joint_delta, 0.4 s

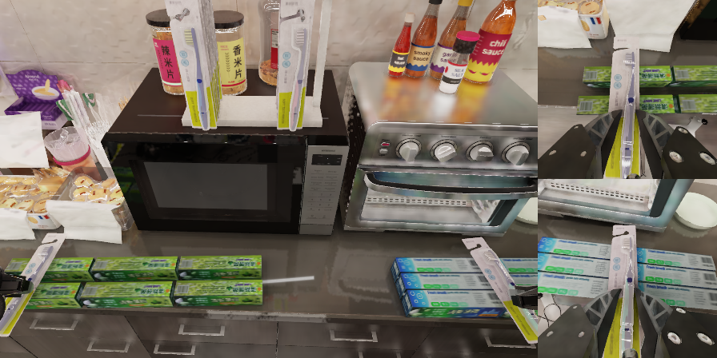R joints -67 8 53 -91 81 41 15, 444 -518 88, 54 3 -84, 14 -99 6, 20. L joints 68 19 -50 -106 -113 43 9, 391 477 82, 44 1 -90, 5 -100 1, 20. Camera 82 -42 696, 74 5 -68, 6 -100 0

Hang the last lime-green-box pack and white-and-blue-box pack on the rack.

R566712307271525163501480 L400640612339491294402480
